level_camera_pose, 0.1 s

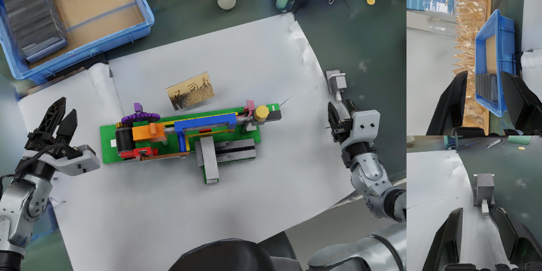R 300 793 208, -14 34 93, 99 4 13, 34. L -239 639 160, 25 26 93, 11 95 -30, 36. Camera 824, 0 98 18, 100 0 0
R575698302486534593599504513034 L440660290525526593511595470036

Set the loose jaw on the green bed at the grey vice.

R576698302488535593599501512033 L439659290524526594511595471036
